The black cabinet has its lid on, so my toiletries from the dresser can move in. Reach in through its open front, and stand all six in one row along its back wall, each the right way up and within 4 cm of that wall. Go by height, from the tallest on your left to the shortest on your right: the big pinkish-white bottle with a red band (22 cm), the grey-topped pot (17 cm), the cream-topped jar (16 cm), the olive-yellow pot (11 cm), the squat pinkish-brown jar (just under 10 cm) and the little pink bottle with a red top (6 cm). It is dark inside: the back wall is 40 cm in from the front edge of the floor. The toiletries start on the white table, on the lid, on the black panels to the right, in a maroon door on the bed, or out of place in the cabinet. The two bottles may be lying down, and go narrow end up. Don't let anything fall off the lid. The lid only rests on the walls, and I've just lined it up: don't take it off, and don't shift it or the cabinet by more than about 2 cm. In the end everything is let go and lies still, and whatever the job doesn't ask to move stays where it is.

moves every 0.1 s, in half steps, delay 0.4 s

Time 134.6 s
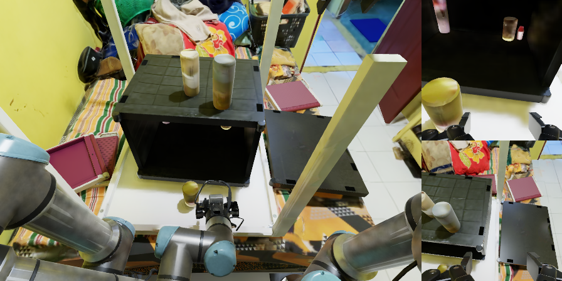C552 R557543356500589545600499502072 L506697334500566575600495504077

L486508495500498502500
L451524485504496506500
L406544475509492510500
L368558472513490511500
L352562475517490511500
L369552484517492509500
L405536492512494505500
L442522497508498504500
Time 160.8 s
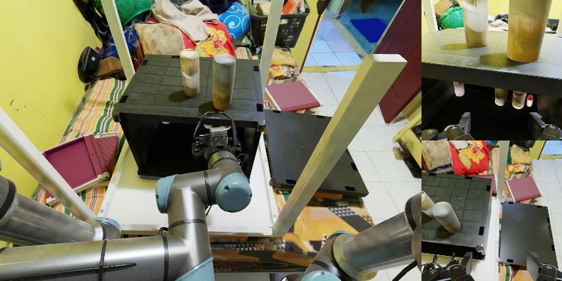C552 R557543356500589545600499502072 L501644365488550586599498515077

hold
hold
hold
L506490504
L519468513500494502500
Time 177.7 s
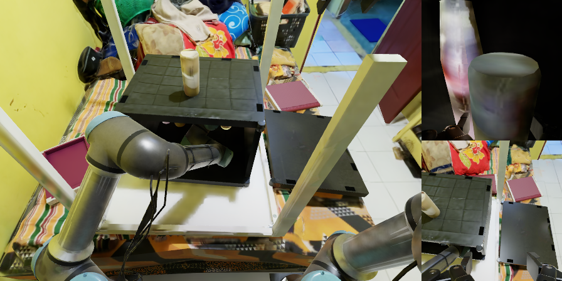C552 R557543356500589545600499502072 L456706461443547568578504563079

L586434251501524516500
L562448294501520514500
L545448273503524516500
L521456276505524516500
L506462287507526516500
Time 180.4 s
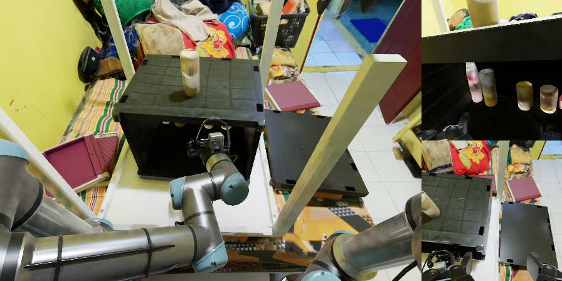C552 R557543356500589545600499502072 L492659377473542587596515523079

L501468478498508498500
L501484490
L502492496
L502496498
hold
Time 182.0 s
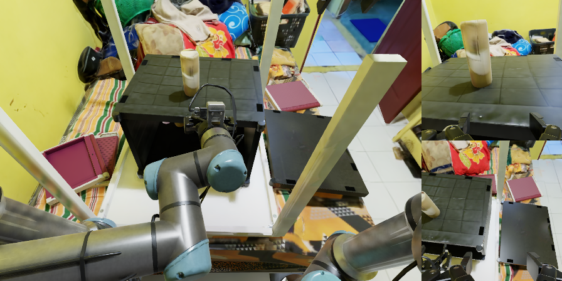C552 R557543356500589545600499502072 L495621376485541590599508513079

L478456535504492498500
L489480519
L494490508
L496498504
L498500502
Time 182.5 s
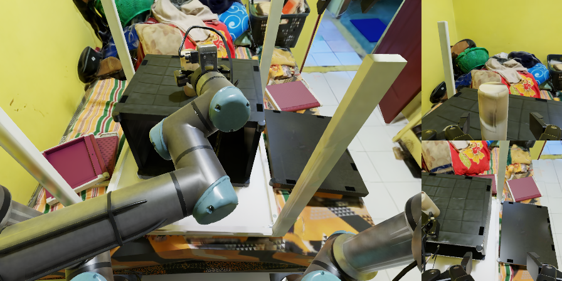C552 R557543356500589545600499502072 L488597395475533591597502525079

hold
hold
L497506512500500502508
L493510524500500502508
L492512527500500502508
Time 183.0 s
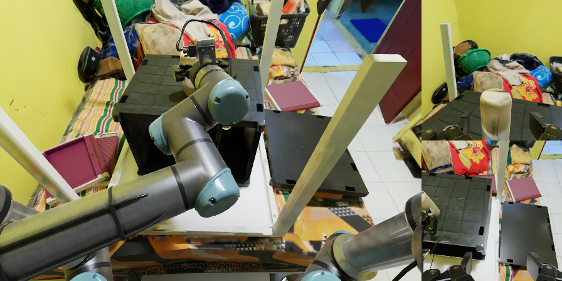C552 R557543356500589545600499502072 L487594396474533591596501527079

L490516533500500500508
L488518537
L488518541
L490516533
L490516535
L490518535
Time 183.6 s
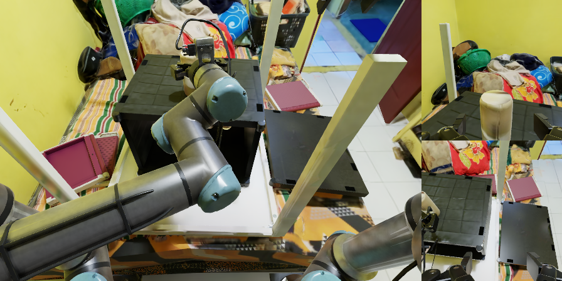C552 R557543356500589545600499502072 L486595399474532591596502527087

L488518539
L490516531
L490516533
L490516535
L490516535
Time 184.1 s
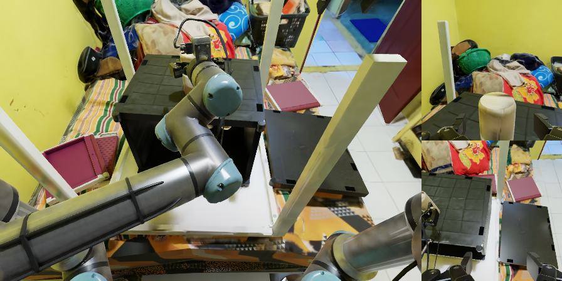C552 R557543356500589545600499502072 L484597404474533591596501527087

L490516535
L490516535
L492514531
L494512526
L493512524
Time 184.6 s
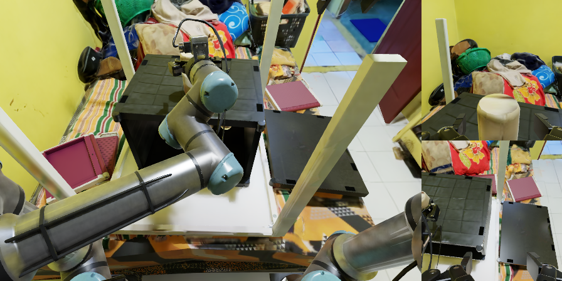C552 R557543356500589545600499502072 L483600409474533591596501527087

L495508518500500502460
L497506512500500502460
L498504508500500500460
L498502504
L500502504500500500460
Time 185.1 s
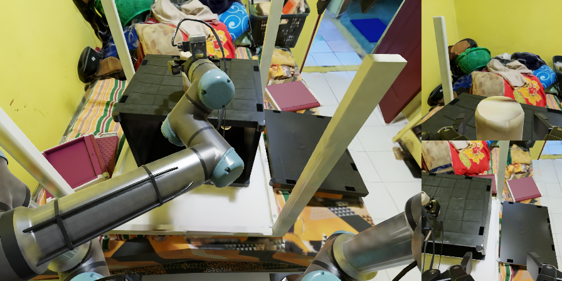C552 R557543356500589545600499502072 L482601413474533591596501527087

L500502502500500500460
L500502502500500500460
L500502502500500500460
hold
hold
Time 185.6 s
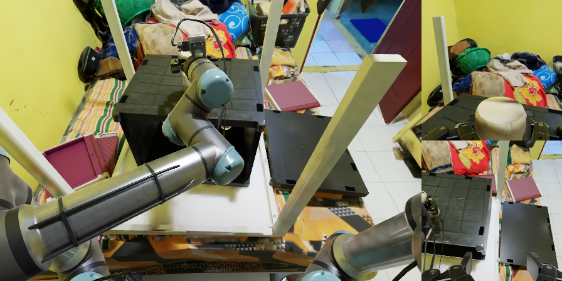C552 R557543356500589545600499502072 L481602415474532591596502527060

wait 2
L500490498
L502476496
L504460492
L503446488
L503452490
L502466492
L500478494
L500488496
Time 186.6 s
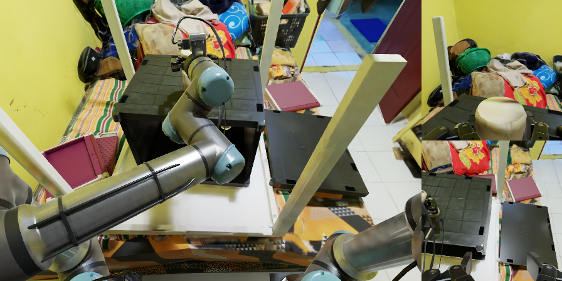C552 R557543356500589545600499502072 L482600415474533591596502526060

L500492496
L500494498
L500494498
L498494498
L503492486502502498490
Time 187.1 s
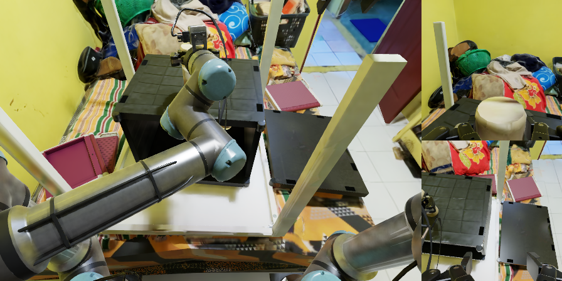C552 R557543356500589545600499502072 L482596414474533591596502526060

L515486455506510494490
L531480408511520487490
L544478353519532479490
L545480305522544471490
L535490272526554460490
L518510255525560454490
L496534258523564449490
L475560275519564447490
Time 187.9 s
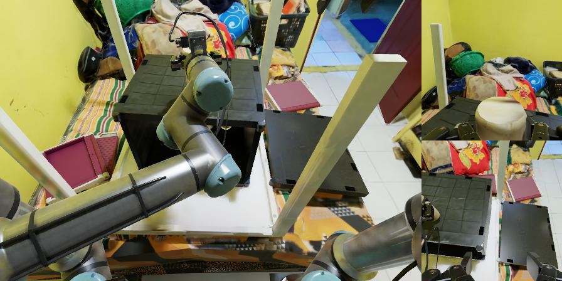C552 R557543356500589545600499502072 L485593404483530594598496519060

L463580304515562447490
L457592340511556451490
L459592378506548458490
L467576418504536468490
L477554451501522480490
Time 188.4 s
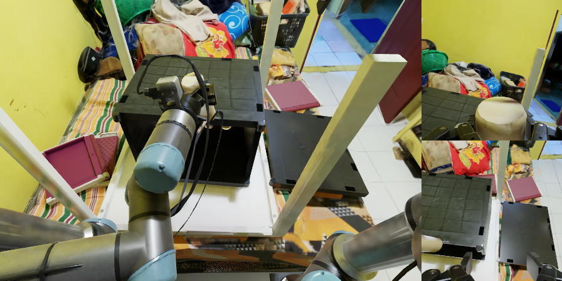C552 R557543356500589545600499502072 L488595369518517597595473487060

L486532473501512488490
L493518486500506494490
L496508494
L498504496
hold
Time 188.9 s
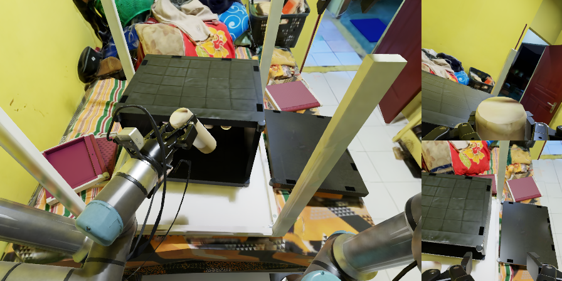C552 R557543356500589545600499502072 L483607351542508590583456465060

hold
hold
hold
hold
hold
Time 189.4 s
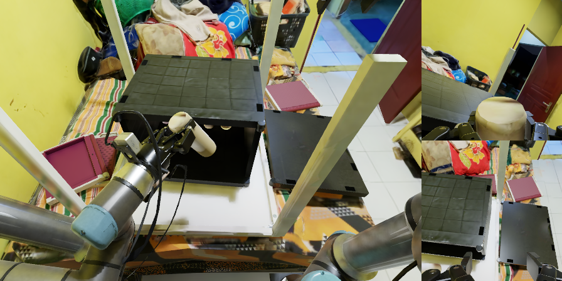C552 R557543356500589545600499502072 L482608350544507589581454464060

L500506504
L501522512500494500490
L501546524498488500490
L500576540496480502490
L491608557494470502490
L476638574492464502490
L453664587490458501490
L425686597490452501490
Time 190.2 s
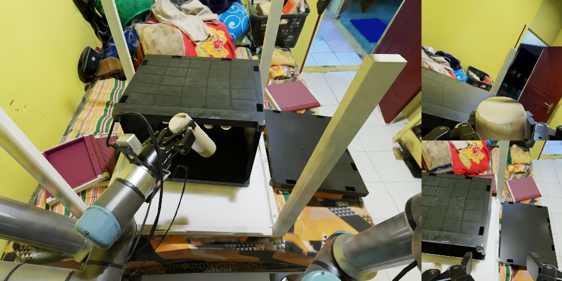C552 R557543356500589545600499502072 L482611351542507590582454466060

L396698600490448501490
L367704596490448501490
L386656573492460500490
L369650562492460498490
L359640550492460498490
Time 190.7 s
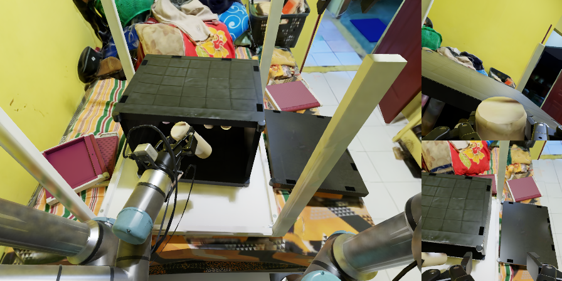C552 R557543356500589545600499502072 L478631362524512596587454484060

L348636543492460498490
L348626533492462498490
L361606522494468498490
L393578514496476498490
L428550508498484500490
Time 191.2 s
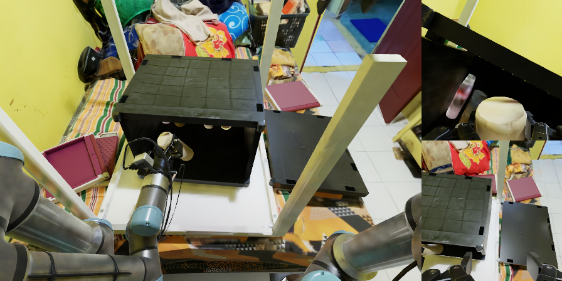C552 R557543356500589545600499502072 L460657373502516599588453506060

L458530504498490500490
L478516501
L488508501
L494504500
hold
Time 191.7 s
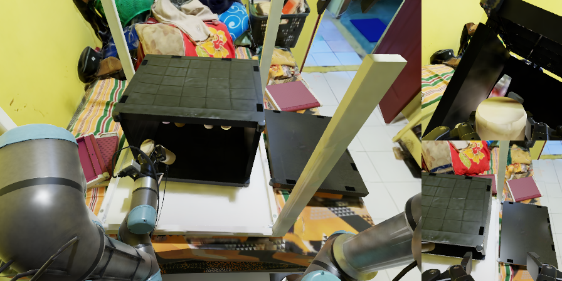C552 R557543356500589545600499502072 L441671377487519597586453521060

hold
hold
L504502506
L519506517498498504490
L540510536496498508490
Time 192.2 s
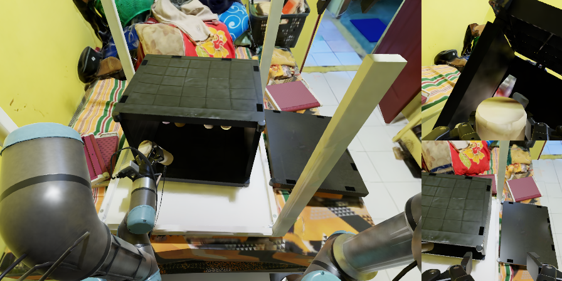C552 R557543356500589545600499502072 L439673377485519597585453523060

L568518560495496512490
L591524589493496516490
L611532616491494521490
L625536643487494525490
L632540669486492529490
L631544691484492531490
L626544707482492533490
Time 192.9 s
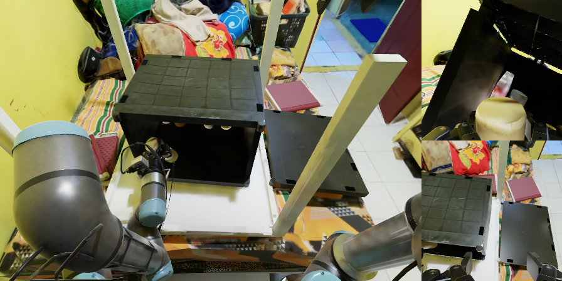C552 R557543356500589545600499502072 L446675383482520596587458525060

L615544720482492533490
L597544727480492533490
L579542726480492531490
L561540719480492529490
L542536706480494527490
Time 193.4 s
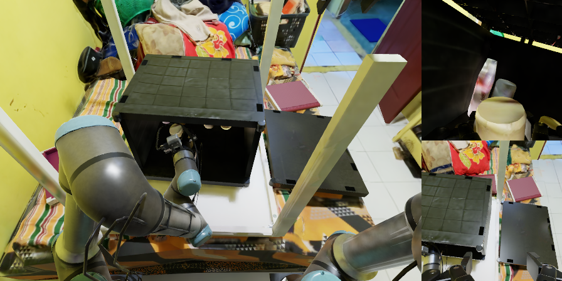C552 R557543356500589545600499502072 L466681408475524594591473531060

L527532687481494525490
L515528661483496521490
L506522630487496517490
L501518594491498513490
L500512560494498508490
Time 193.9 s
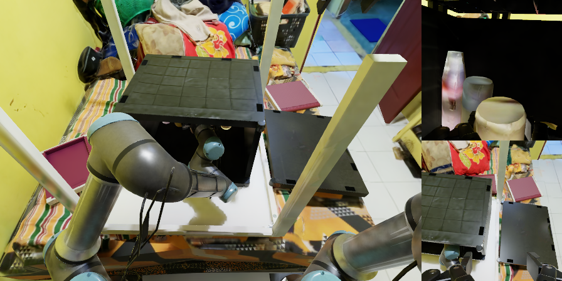C552 R557543356500589545600499502072 L478687441467529590593492537060

L500508536
L499504518
L501502510
L500502506
hold
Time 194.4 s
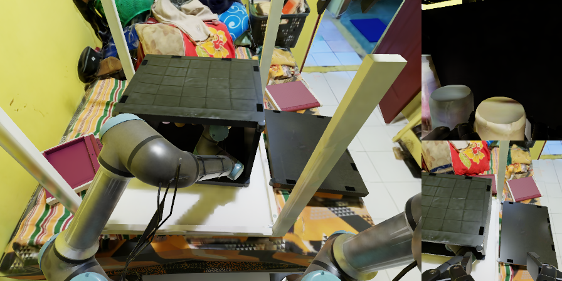C552 R557543356500589545600499502072 L479690459463532587592502539060

hold
hold
hold
L500502500
L500504500
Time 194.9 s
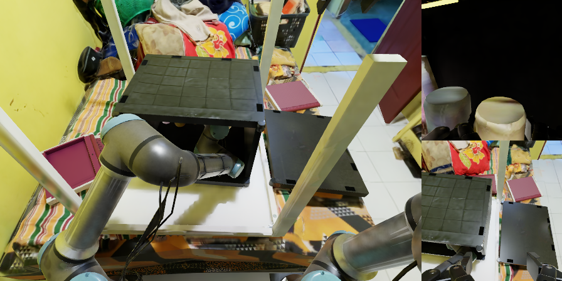C552 R557543356500589545600499502072 L479690461462532587592503539060

L500506500
L500508500
L500508500
L500508500
L500508500
L500508500
L500506500
L500506500
L500506500
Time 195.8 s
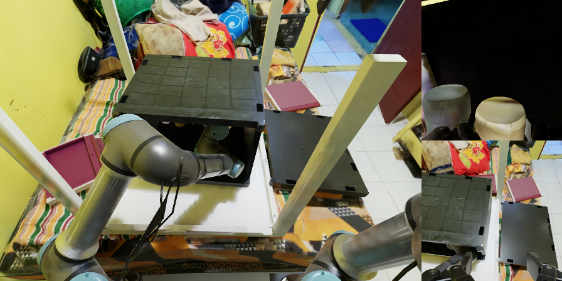C552 R557543356500589545600499502072 L479691461462532587592503539060

L500508500
L500508500
L500508500
L500508500
L500508498
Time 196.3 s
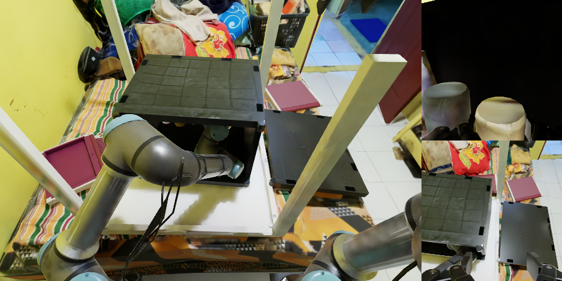C552 R557543356500589545600499502072 L479693461462532587592503539060

L500508498
L502506498
L502508498
L500500500
hold
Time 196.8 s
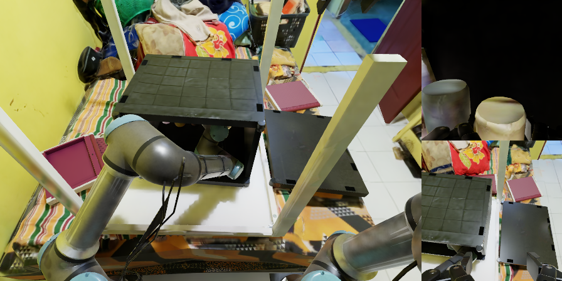C552 R557543356500589545600499502072 L479694461462532587592503539060

L500498500
hold
L500498500500500500514
L500498500500500500512
L500498500500500500512
L500498500500500500512
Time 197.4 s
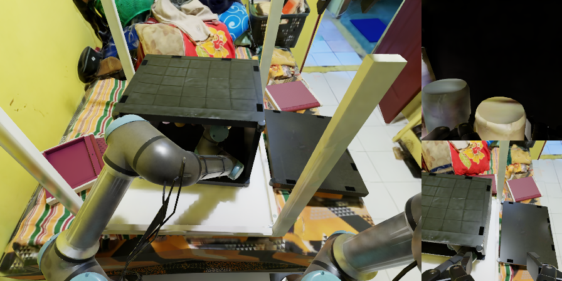C552 R557543356500589545600499502072 L479694461462532587592503539060

L500498500500500500510
hold
hold
hold
L505496488
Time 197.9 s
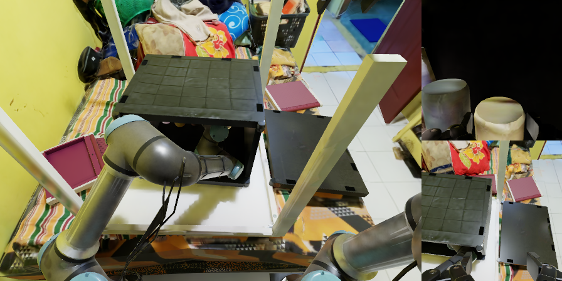C552 R557543356500589545600499502072 L479694461462532587592503539072

L521494453498502500500
L536492402494502500500
L549492345492504500500
L550490295490504503500
L538488259490506505500
L519488244492508506500
L496488254496508508500
L479492283498508508500
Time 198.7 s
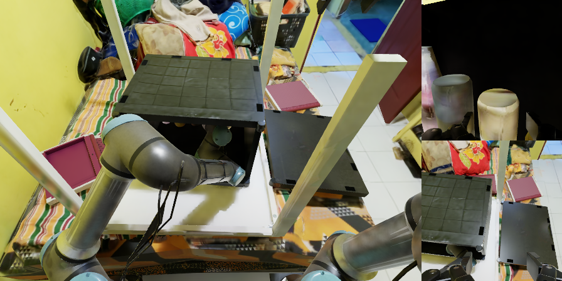C552 R557543356500589545600499502072 L483693452463534587592504538072

L474494335500506508500
L478498391500504506500
L484500437
L490500467
L495500484
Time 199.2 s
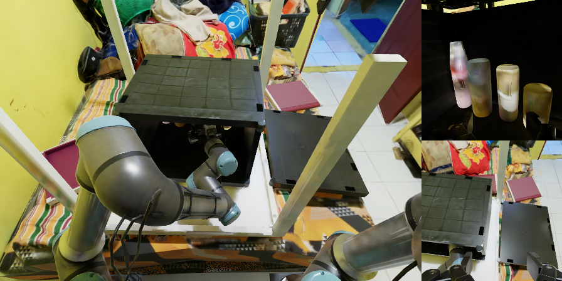C552 R557543356500589545600499502072 L486691416465536587593508535072

L498500492
L500500496
hold
hold
hold
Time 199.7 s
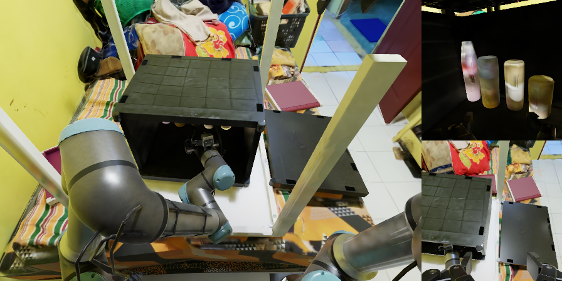C552 R557543356500589545600499502072 L483691406465535587594510534072

L517496483498506498500
L559480440494516492500
L603464384487530485500
L634452330481540479500
L637452304477544477500
L610462321479538481500
L573478370483528487500
L539488420490516493500
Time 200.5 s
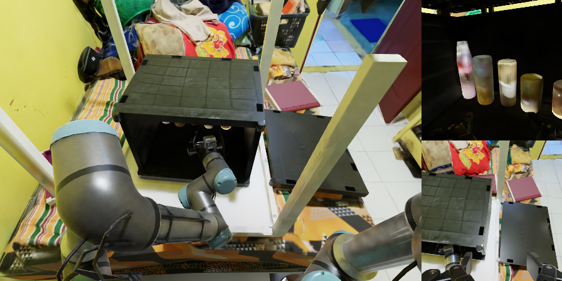C552 R557543356500589545600499502072 L489688399471538588596508528072

L520496457494508496500
L509498479
L503500490
L502502496
hold
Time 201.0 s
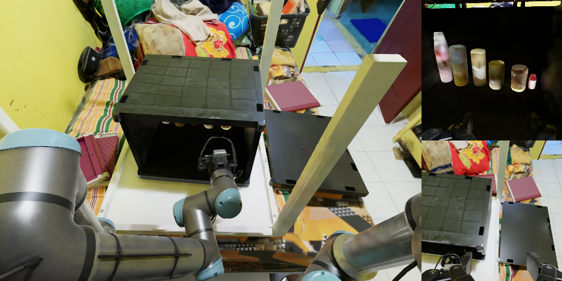C552 R557543356500589545600499502072 L504683377490547588599501511072

hold
hold
hold
hold
hold
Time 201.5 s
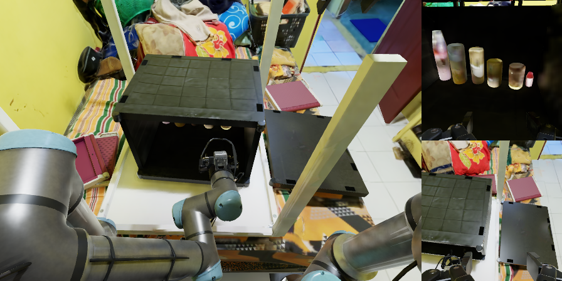C552 R557543356500589545600499502072 L505683375492548587600500509072

hold
hold
hold
hold
hold
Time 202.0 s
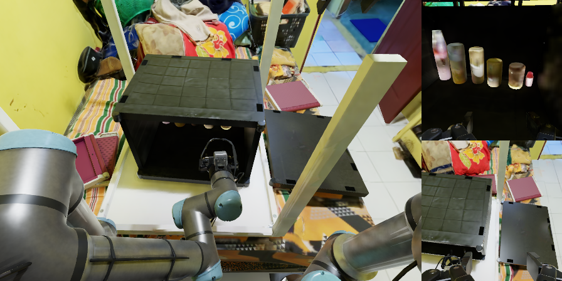C552 R557543356500589545600499502072 L505683375492549587600500509072

hold
hold
hold
hold
hold
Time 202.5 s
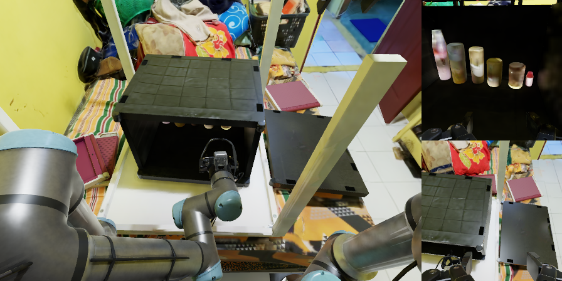C552 R557543356500589545600499502072 L505683375492549587600500509072

done
